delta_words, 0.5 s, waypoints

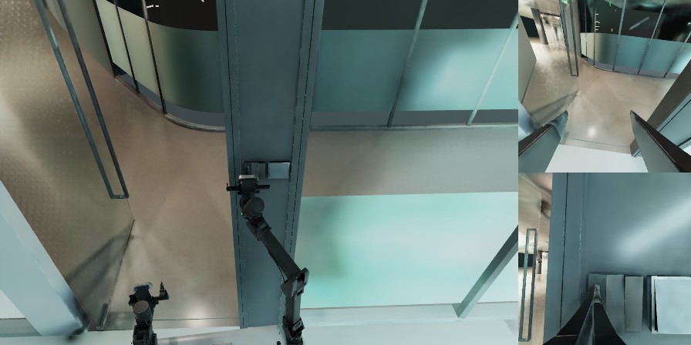R -45 888 1067, -5 -46 89, 100 -1 5, 0. L -478 1379 849, -11 12 99, 99 -11 12, 88. Camera 1510, 0 64 77, 100 0 0

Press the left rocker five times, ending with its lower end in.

R right 3 down 45 away 1 tipaway 1 cw 1 tipleft 1
